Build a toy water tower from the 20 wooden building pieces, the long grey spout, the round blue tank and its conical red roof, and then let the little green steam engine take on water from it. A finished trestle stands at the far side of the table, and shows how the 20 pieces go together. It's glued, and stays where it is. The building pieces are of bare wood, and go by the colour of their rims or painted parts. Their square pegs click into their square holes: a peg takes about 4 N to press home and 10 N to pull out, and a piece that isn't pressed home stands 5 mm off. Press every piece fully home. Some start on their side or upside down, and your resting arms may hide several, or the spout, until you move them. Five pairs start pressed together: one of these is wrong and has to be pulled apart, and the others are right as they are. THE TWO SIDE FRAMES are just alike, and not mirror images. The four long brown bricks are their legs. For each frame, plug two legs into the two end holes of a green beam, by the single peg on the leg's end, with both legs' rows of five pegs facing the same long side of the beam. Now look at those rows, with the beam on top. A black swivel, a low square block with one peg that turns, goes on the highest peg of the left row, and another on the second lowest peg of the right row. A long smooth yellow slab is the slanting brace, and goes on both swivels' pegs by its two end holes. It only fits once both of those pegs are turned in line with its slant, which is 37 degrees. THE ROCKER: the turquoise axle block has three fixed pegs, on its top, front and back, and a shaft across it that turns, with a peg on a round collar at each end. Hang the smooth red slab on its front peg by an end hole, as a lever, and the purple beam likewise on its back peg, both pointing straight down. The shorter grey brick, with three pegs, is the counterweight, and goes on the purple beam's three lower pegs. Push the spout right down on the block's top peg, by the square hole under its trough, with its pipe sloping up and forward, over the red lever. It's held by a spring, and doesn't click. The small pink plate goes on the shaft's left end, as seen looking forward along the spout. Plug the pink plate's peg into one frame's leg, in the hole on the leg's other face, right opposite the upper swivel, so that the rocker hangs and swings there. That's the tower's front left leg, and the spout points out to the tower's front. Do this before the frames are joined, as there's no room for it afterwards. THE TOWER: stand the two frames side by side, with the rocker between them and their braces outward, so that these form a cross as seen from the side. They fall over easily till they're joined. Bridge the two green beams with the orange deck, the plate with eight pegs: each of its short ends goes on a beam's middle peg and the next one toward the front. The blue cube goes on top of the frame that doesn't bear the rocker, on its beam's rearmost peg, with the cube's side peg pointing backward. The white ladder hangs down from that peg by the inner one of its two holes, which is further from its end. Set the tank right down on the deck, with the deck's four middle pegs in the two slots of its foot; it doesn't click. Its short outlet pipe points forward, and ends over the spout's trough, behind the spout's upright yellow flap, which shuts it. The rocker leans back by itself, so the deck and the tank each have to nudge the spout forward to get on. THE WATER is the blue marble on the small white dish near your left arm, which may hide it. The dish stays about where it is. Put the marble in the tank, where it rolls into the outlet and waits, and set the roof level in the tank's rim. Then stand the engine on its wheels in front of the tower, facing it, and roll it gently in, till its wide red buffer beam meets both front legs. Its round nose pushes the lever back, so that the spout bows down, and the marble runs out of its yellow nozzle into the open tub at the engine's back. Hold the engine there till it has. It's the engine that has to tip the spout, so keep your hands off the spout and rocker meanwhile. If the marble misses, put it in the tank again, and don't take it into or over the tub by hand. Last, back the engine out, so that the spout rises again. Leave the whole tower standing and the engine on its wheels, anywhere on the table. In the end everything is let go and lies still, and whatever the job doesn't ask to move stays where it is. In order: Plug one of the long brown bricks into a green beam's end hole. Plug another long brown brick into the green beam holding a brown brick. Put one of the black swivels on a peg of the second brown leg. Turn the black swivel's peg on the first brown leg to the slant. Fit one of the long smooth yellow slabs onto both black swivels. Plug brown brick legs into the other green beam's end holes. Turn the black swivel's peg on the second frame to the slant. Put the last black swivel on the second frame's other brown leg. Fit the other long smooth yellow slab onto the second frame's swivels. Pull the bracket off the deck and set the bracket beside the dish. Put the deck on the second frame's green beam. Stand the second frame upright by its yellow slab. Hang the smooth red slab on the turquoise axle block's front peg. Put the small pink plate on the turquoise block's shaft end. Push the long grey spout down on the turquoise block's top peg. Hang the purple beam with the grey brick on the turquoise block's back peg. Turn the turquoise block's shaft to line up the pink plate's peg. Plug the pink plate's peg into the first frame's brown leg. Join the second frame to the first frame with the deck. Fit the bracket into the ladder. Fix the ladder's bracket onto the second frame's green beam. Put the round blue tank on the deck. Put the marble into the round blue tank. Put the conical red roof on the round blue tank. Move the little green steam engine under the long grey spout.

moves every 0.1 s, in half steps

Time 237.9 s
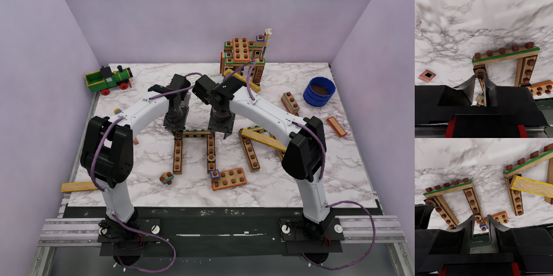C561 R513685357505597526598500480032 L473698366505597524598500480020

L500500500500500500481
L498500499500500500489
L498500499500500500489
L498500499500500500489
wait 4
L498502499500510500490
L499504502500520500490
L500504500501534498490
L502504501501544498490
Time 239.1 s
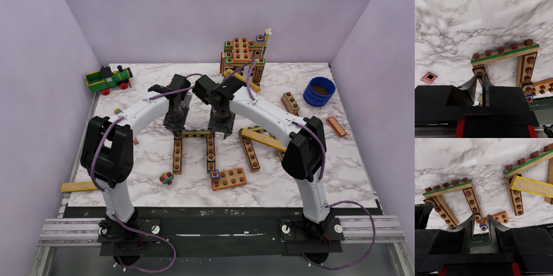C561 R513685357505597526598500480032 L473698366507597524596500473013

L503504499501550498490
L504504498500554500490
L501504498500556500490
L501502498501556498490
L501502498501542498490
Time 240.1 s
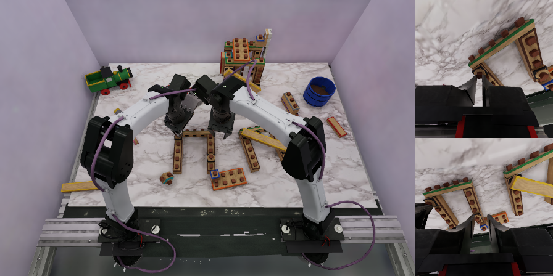C561 R513685357505597526598500480032 L474698365515597521580500441012

L497504498
L497504498
L497504498
L497502498
L498502499
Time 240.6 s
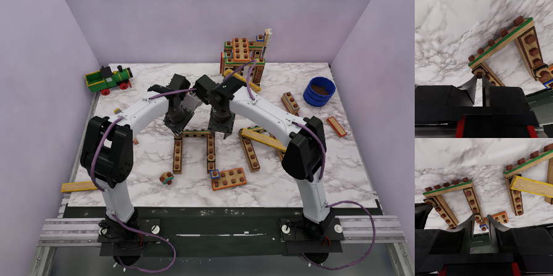C561 R513685357505597526598500480032 L474698366516597520579500439013

L497502498
L497504498
L497504498498498499521
L498502499498498499521
L498502499500498500519
L502502497
L505502496
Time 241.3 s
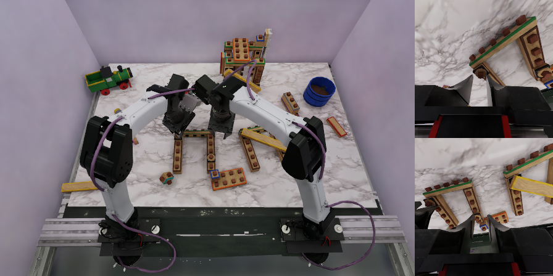C561 R513685357505597526598500480032 L473699365515597520580499440032

L504500498
L504498501
L504498501
L504498501
hold
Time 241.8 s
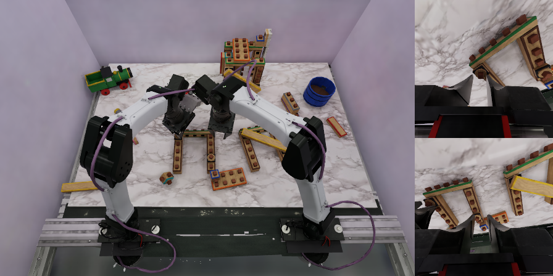C561 R513685357505597526598500480032 L473699366516597520580500440032

hold
L497462498
L492428497500496500500
L466422497499480502522
L442424497502466501522
L417446488501452503515
L403462484498444506500
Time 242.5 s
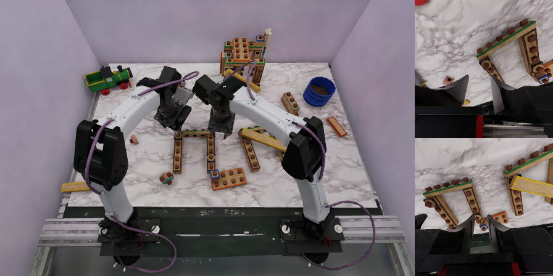C561 R513685357505597526598500480032 L467690366514596523587499451054

L403476476497442508500
L407486470497442508500
L410488469497442508500
L410486469500442507500
L412484473502442508500
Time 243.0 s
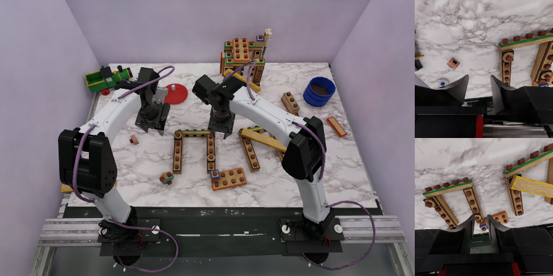C561 R513685357505597526598500480032 L451689362503597524599501483054

L413486469502442508500
L416486468502442508500
L416488464503440507500
L417490462504440508500
L421490460503440509500
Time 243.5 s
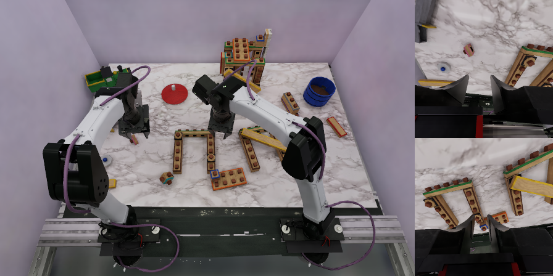C561 R513685357505597526598500480032 L437688356492597524598503518054

L423490461505440511500
L424492462505442511500
L425494457505440511500
L426494456505440511500
L429494455507440512500
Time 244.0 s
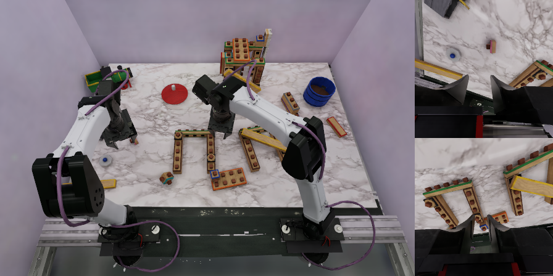C561 R513685357505597526598500480032 L425689349482596521587506550054

L430494454507440512500
L433496453507442512500
L433496453508442513500
L435498450508442513500
L435498450508440513500
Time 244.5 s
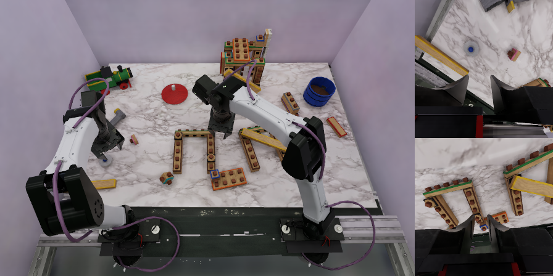C561 R513685357505597526598500480032 L415689340472595516565506576054

L438498449509440516500
L439498450509440516500
L443500445506442516500
L444500444506440516500
L445500442508440517500
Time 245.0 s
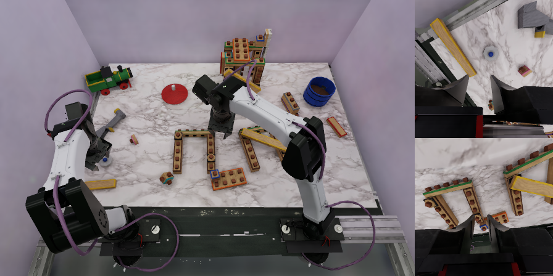C561 R513685357505597526598500480032 L406691330463593509535505594054

L446502440508440517500
L449504440507442519500
L451504444505446518500
L461504455503458517500
L466508465503468514500
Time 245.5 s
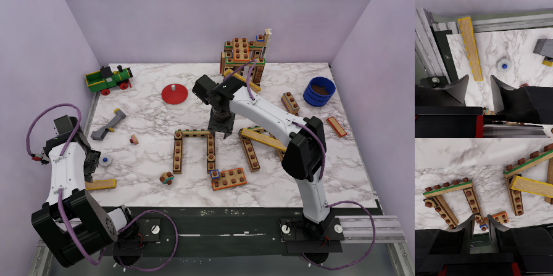C561 R513685357505597526598500480032 L400693322457591501507502600054

L470512473501476513500
L469514477499480512500
L470512480499482512500
L473510482499484512500
L473510482498486511500
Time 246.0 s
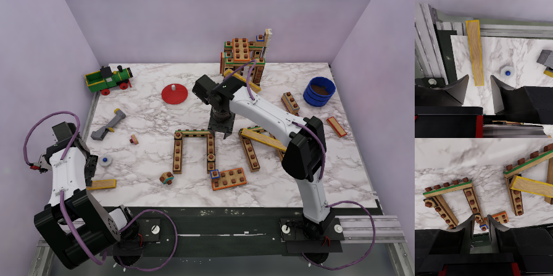C561 R513685357505597526598500480032 L398696319456590498497500600054

L474510481498486511500
L474508481498486511500
L478506483498488511500
L480500487496492509500
L482496488496494509500
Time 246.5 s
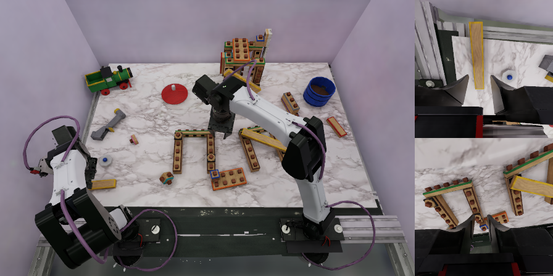C561 R513685357505597526598500480032 L397699318455589498493499600054

L483494489496494509500
L484494487496494507500
L486494486496494507500
L486496488496494507500
L491496492497496505500
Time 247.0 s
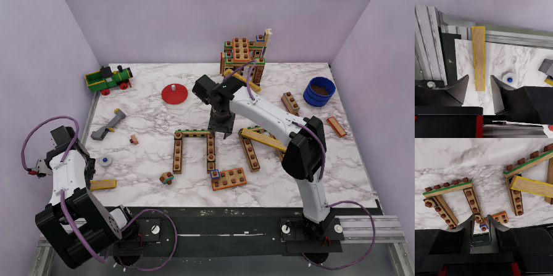C561 R513685357505597526598500480032 L395698316452588496491500600054

L496496495
hold
hold
hold
L497518501
L493532500
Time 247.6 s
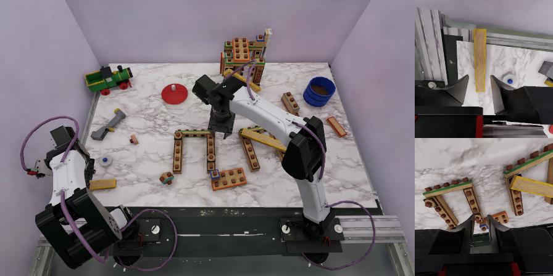C561 R513685357505597526598500480032 L394698316451587495489500599054

L493534500
L492538502
L490534508
L490534508503506499500
L493526507501506498500
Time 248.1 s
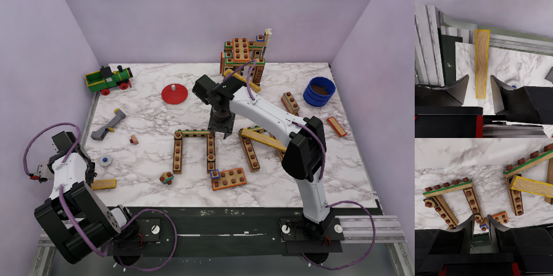C561 R513685357505597526598500480032 L393704315451587493487500599054

L494524508501508498500
L495522511502508497500
L496526507501508496500
L497528505501506496500
L500526507501508496500
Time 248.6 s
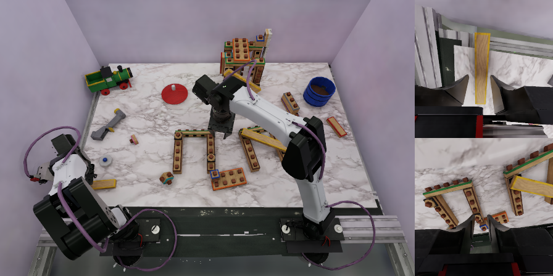C561 R513685357505597526598500480032 L391707315450587493487500599054

L503520509501508496500
L503514509502508497500
L505510511503506495500
L506510509502506494500
L507510507502506494500
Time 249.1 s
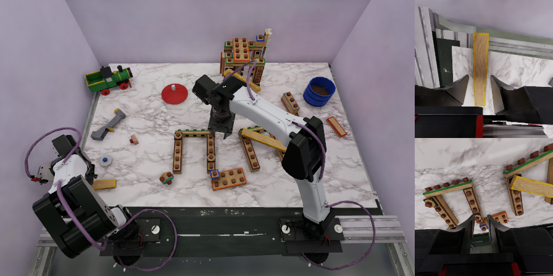C561 R513685357505597526598500480032 L391708315450587494488500599054

L507510504501506496500
L505508503501504496500
L503504502
hold
hold
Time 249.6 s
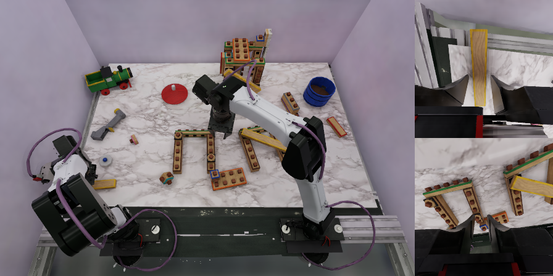C561 R513685357505597526598500480032 L392709316452588495490500600054

hold
hold
hold
L497498501499500502460
L497498501501500503460
L497498501501500503460
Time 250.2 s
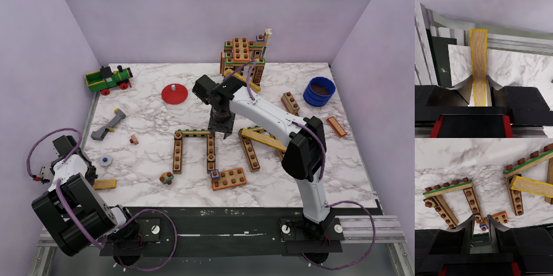C561 R513685357505597526598500480032 L392709316452588495490500600031

L498498499499500502470
L498498499499500502470
L498498499499500502470
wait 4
R520486506502496504500 L501476503
R541472510506492506500 L501456506500500500490
R555460510508488510500 L511438527501506498490
R558442514514486514500 L518426548501510498490
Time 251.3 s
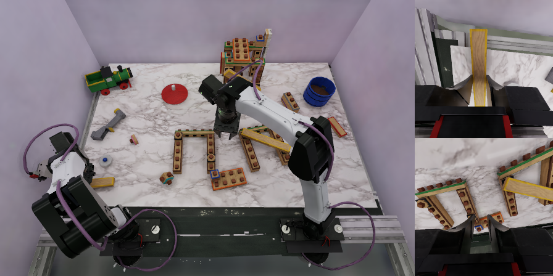C561 R517685356506597525598499481032 L391706316452588495491500600031

R541444515513484516500 L527442547499512497490
R529454510514482514500 L540460548499510494490
R526468508511482512500 L549478545494510494490
R531476504511482509500 L558482558494512491490
R523476506509486508500 L541484544496506495490
